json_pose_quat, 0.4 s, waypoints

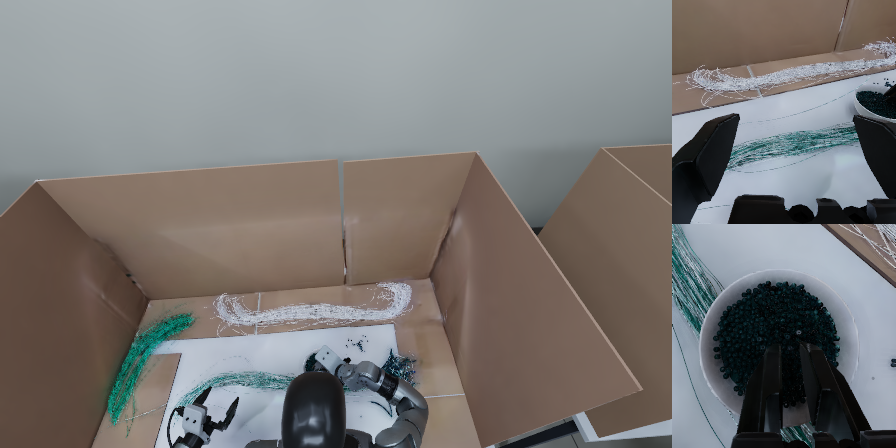R 264 14 57, 42 51 -75, 77 -64 0, 12. L 156 288 179, 91 -33 -26, -33 -94 4, 82. Camera -67 -36 1089, 68 0 -73, -2 -100 -2
{"right": {"position": [0.264, 0.014, 0.057], "rotation": [0.150, -0.848, -0.395, -0.320], "gripper": 0.012}, "left": {"position": [0.156, 0.288, 0.179], "rotation": [0.117, 0.783, -0.123, 0.598], "gripper": 0.082}}

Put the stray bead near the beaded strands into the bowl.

{"right": {"position": [0.258, 0.010, 0.084], "rotation": [0.152, -0.848, -0.395, -0.318]}}
